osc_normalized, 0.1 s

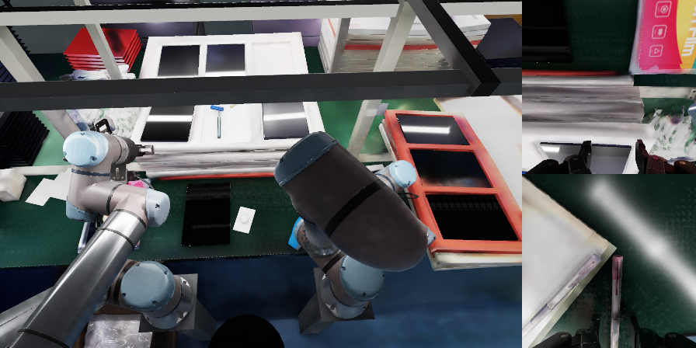R 316 -345 21, 26 23 -94, -67 74 -1, 31. L 394 346 255, 61 0 -79, 0 100 0, 50. Camera -189 2 972, 56 -3 -83, -5 -100 1

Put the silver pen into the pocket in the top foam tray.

[0.000, 0.000, 0.000, 0.000, 0.000, 0.000, 1.00, 0.000, 0.000, 0.000, 0.000, 0.000, 0.000, -0.15]
